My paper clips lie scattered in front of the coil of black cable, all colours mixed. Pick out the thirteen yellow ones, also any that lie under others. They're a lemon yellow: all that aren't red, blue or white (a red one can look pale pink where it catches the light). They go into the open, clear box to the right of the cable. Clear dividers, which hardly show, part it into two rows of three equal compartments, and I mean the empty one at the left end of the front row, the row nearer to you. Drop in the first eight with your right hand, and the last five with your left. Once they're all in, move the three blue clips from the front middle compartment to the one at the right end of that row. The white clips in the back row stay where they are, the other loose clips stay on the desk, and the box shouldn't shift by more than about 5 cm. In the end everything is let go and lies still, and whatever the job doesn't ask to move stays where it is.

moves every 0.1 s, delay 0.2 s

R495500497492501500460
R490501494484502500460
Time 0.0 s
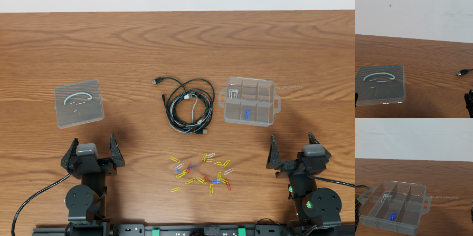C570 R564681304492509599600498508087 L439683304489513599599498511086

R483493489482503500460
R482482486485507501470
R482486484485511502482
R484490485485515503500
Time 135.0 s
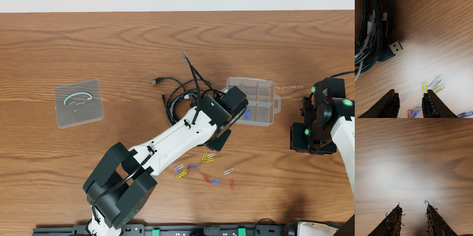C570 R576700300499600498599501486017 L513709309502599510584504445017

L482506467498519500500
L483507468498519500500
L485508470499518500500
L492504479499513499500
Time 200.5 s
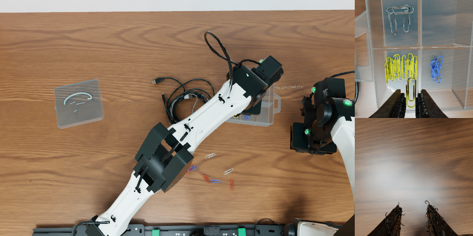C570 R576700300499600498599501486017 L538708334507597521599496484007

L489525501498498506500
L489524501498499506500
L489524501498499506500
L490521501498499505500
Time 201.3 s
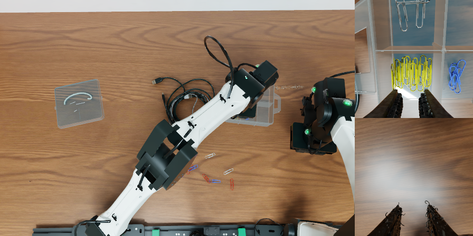C570 R576700300499600498599501486017 L535715334502598519599501485012

L501498500
L501498500
L501498500
L501498500
L501498500
L501498500
L501498500
L501498500
L501498500
L501498500
L501498500
L500498500
L501498500
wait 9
L504492503502500498500
L507485507503500497500
L506476507503500497500
L506469506503500497500
R493500507 L503474503
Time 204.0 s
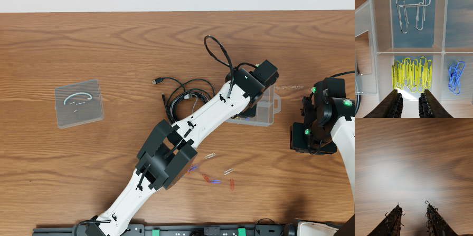C570 R576700300499600498599501486017 L535713334502598520599501486012

R486501515 L502478501
R478502526 L495483498500502499500
R473502535 L487485496499504500500
R473501536 L482484495498505500500
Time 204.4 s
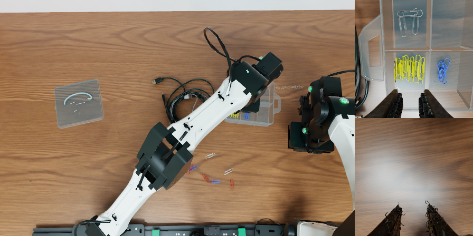C570 R574700300499600497599501487017 L536706335503598521599500486012

R472502536 L473482492497506500500
R471504537502503500500 L467482489497507500500
R470505538 L464483487497508500500
R470506537 L462484486497508500506
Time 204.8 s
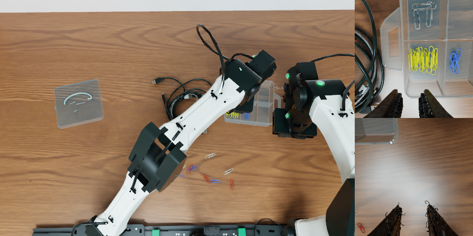C570 R565702311499600497599500488017 L529703333502598519599501483012

R470507537 L461487485497509500506
R471508535 L462489485496509500500
R474508531 L462491485496509500500
R476508528 L461492485496509500500
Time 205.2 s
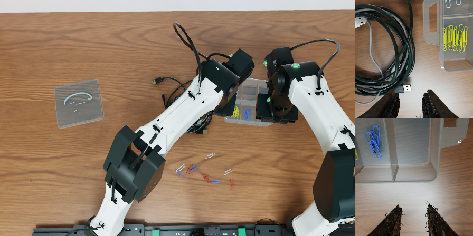C570 R557704321500600497599500488017 L518699329502599516598502478017

R478507526 L462493484496509500500
R482507521 L462494484497509500500
R485507516 L462496484497510500500
R487506513 L462497484496510500500
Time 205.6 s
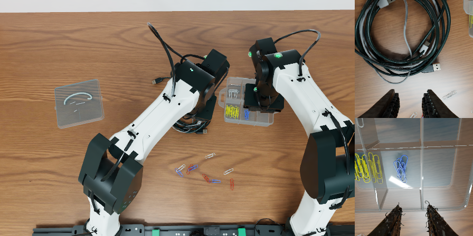C570 R550707331500600498599500486017 L503696324501599511596502472017

R490504509 L462499484496510500500
R492503506 L463501484496510500500
R494502505 L467503484496509500500
R494501505 L478502489497508500500
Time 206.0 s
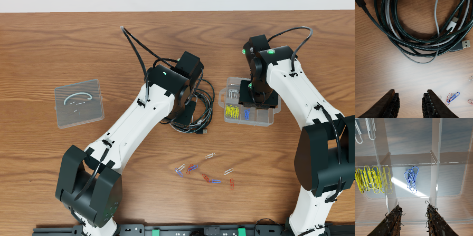C570 R548708333500600498599500486017 L489695320500600508594502466017

R494501505 L483504490497508500500
R494502504 L485505490497508500500
R495502502 L484506490496507500500
R497501501 L486505492497506499500
